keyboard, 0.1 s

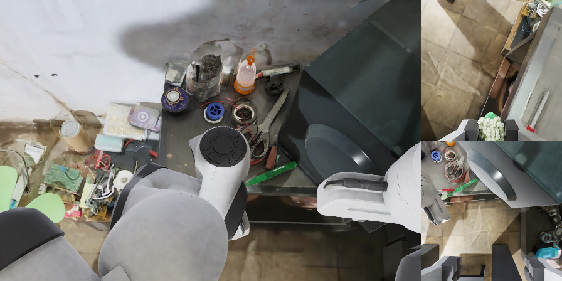R 229 607 131, 0 100 -1, 99 0 -12, 56. L 20 928 246, 1 100 1, -36 0 93, 20. Camera 959, 0 93 36, 100 0 0

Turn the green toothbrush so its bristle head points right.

L> a4 r7 w6 e2 x11
